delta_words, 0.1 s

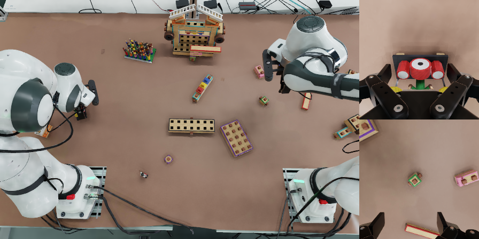R 432 839 455, 17 99 0, 3 0 100, 82. L -509 1021 404, -24 97 -8, 33 0 -94, 88. Camera 1044, -1 95 33, 100 1 0

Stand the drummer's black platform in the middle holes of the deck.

R close 1 L right 0 close 40
